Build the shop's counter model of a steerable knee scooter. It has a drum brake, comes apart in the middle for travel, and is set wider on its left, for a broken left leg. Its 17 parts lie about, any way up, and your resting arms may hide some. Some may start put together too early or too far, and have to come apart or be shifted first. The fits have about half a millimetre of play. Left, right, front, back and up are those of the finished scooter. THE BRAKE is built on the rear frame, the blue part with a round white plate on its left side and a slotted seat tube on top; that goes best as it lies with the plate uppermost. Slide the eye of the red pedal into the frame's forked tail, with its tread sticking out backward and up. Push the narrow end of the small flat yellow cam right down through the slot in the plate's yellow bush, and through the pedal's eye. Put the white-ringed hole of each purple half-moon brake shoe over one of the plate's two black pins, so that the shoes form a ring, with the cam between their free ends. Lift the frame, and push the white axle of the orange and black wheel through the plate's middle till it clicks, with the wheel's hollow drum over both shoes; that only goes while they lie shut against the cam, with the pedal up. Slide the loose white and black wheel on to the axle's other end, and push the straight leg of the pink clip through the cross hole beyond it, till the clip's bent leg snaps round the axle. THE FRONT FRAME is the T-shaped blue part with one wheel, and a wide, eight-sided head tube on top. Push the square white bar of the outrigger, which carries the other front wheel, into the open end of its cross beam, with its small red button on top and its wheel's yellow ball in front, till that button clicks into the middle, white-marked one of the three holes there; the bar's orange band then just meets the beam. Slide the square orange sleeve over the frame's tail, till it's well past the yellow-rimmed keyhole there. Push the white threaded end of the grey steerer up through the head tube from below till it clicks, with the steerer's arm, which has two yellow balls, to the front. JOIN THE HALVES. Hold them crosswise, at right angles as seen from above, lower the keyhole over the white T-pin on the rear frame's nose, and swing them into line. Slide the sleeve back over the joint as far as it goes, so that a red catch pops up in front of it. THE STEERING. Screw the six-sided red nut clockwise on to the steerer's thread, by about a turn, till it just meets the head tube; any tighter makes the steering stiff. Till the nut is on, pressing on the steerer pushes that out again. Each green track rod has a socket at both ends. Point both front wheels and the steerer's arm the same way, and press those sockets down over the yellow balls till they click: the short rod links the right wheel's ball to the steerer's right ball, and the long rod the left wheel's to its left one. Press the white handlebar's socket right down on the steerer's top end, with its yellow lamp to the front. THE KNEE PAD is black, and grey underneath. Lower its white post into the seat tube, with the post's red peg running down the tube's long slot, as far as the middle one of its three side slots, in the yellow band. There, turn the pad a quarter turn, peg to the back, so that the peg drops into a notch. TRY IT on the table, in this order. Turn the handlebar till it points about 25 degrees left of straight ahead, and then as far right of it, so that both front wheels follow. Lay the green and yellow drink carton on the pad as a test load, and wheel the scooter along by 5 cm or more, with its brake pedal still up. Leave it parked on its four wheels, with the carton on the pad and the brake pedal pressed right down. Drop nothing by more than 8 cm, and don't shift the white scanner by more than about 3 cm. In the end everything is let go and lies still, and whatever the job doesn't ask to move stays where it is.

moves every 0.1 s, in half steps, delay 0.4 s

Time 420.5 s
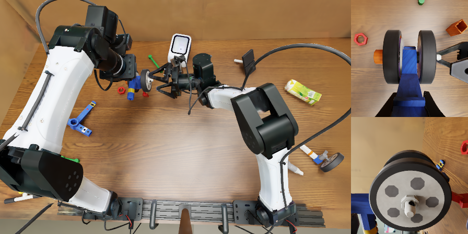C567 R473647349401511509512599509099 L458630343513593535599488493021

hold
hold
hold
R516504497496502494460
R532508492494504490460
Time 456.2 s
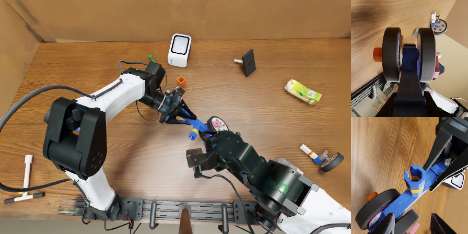C567 R516640294459565564480425563035 L509650310583545467554422531021

L504494490496500494490
L502494494
L500498496
hold
hold
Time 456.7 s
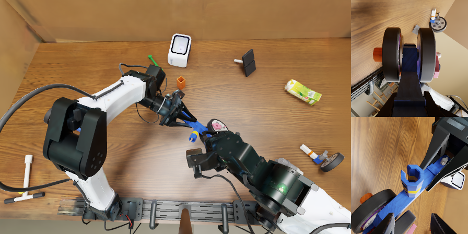C567 R516640294459565564480425563035 L509650308584541465553423536021

hold
R494506506
R489512513
R485522519500500500500
R483526523
R485526521
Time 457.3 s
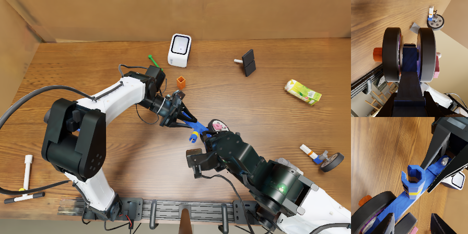C567 R515640295458565564480425563035 L509650307585540465551422536021

R493520512
R497516512
R497512514
R497514516
R499516514
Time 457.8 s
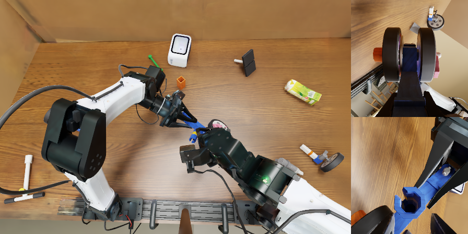C567 R511644298458564564480425563035 L509650307585540465551422536021

R498512510
R498512510
R497510512
R498510508
R502508504
